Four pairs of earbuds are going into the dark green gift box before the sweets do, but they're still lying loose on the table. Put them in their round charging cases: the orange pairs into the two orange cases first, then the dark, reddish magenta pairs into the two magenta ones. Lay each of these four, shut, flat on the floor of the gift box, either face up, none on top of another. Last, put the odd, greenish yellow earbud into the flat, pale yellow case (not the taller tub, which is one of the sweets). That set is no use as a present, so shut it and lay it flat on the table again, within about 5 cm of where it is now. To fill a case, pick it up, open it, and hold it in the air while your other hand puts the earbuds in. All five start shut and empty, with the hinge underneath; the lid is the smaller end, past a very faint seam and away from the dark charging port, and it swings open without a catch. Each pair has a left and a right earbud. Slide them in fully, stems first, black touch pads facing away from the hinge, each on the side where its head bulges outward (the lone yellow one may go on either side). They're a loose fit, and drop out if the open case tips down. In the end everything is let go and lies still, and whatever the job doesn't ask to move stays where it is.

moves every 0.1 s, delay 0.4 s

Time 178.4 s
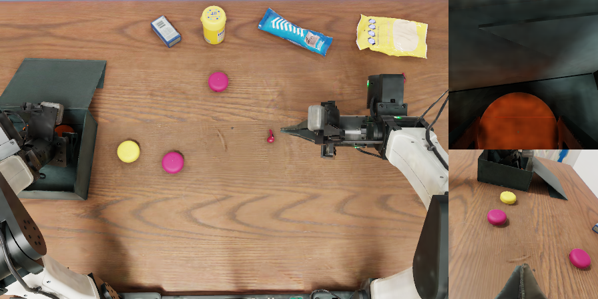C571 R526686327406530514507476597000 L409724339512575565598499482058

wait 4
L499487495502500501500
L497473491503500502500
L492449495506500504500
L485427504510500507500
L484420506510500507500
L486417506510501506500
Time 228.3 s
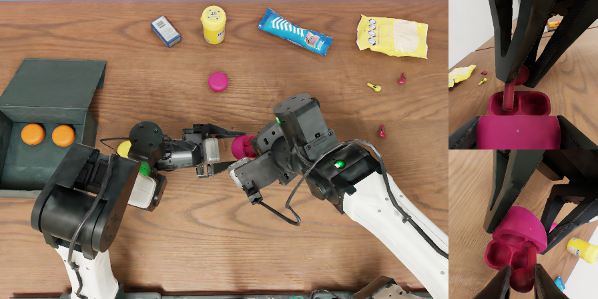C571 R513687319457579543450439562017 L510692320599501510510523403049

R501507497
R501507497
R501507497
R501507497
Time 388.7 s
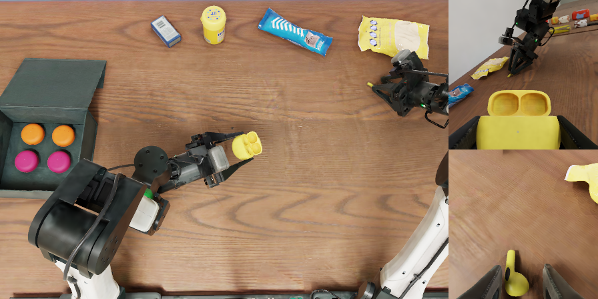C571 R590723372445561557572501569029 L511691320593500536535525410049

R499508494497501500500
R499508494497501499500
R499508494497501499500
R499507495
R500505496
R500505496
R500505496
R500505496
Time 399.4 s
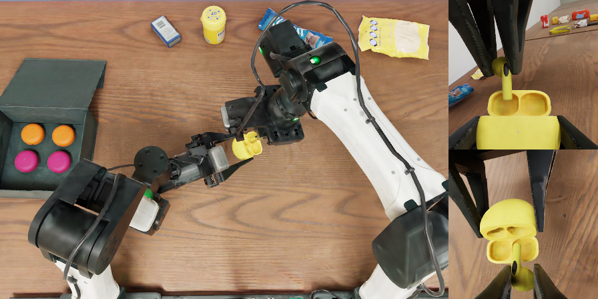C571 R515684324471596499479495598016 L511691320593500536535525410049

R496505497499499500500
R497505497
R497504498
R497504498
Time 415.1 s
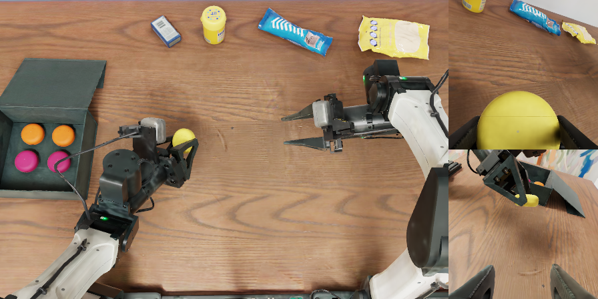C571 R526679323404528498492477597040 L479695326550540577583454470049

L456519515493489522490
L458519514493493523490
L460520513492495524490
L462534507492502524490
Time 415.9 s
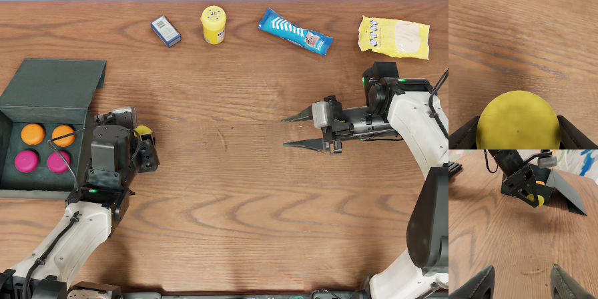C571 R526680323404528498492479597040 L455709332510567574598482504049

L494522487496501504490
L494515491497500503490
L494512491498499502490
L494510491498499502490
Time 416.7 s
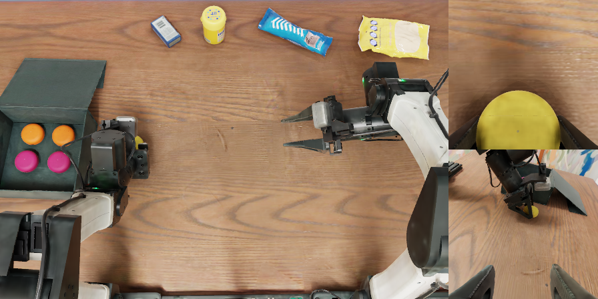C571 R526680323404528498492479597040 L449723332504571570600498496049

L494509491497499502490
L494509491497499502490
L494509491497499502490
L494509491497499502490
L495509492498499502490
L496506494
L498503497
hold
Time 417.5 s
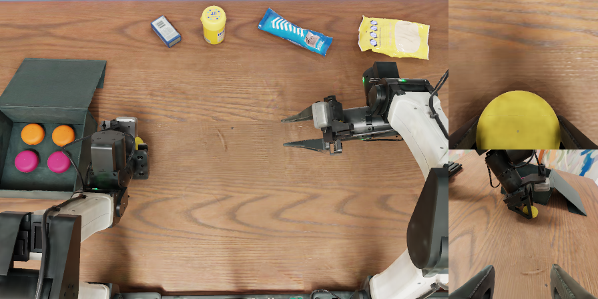C571 R526680323404528498492479597040 L448723332503572570600499496049

hold
hold
hold
L499501500500500500518
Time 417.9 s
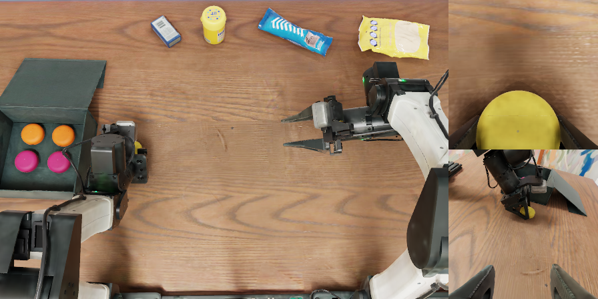C571 R526680323404528498492479597040 L447725330502573568600500497049

L499501500500500500518
L499501500500500500513
hold
hold
hold
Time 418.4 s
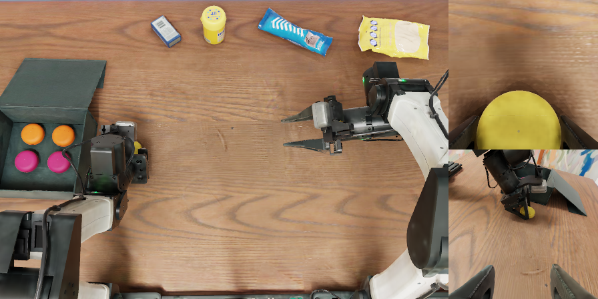C571 R526680323404528498492479597040 L447725330502573569600500497059

hold
hold
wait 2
L501477509504500499500
L502454519509500499500
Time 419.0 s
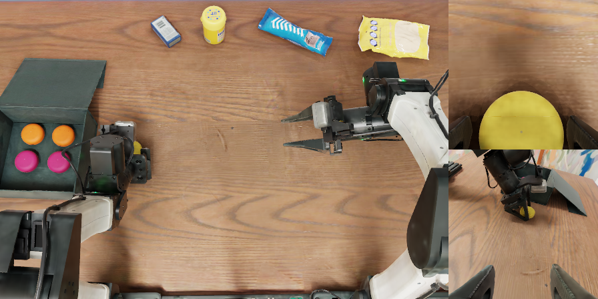C571 R526680323404528498492479597040 L447725330502573569600501497066

L502439514510500499500
L502430511511500499500
L501436497508500499500
L502440491508500499500
L502443486508500499500
L502444483508500499500
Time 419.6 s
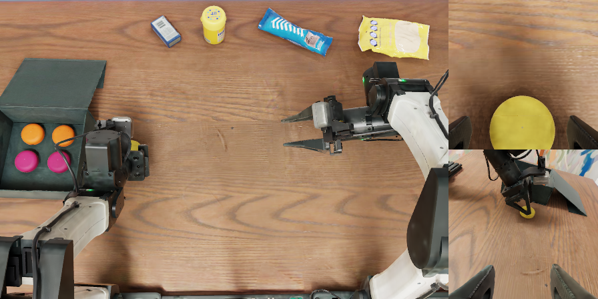C571 R526680323404528498492479597040 L447717330502572569600501497066

L502471486503500499500
L501498490498500499500
L501507495496500499500
L502506496
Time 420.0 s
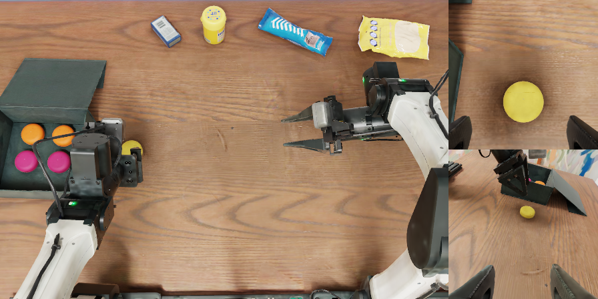C571 R526680323404528498492479597040 L446703322501572570600501497066

L503502497
L503501497
L503501497
L503501497
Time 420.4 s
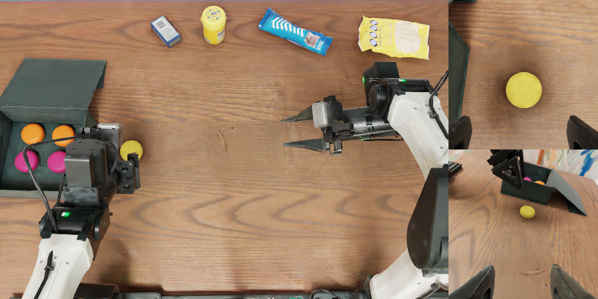C571 R526680323404528498492479597040 L446701319501572569600501497066

L503501497
L503501498
L502500498
L502499499
L502499499
L502499499
L501499500
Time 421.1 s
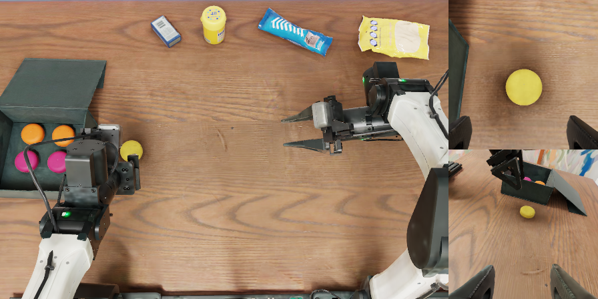C571 R526680323404528498492479597040 L446701319501573568600501497066

hold
hold
L502499499
L502499500
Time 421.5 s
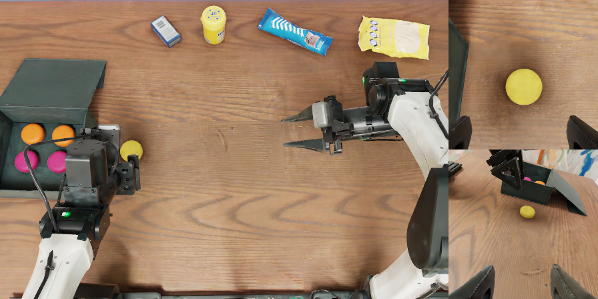C571 R526680323404528498492479597040 L446702319501573568600501497066

L501499500
hold
hold
hold
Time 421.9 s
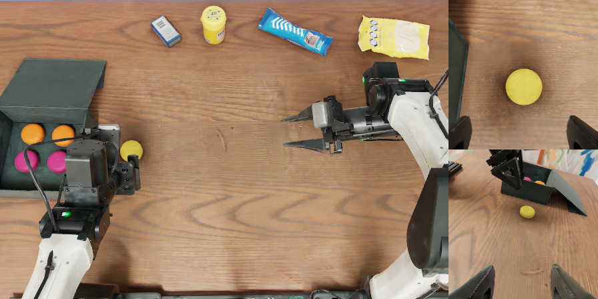C571 R526680323404528498492479597040 L446702319501573568600501497066

hold
hold
hold
hold
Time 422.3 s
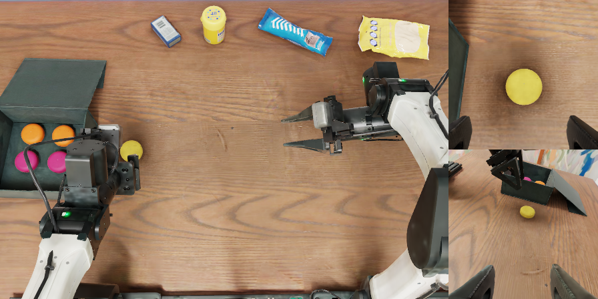C571 R526680323404528498492479597040 L446702319501573568600501497066

done
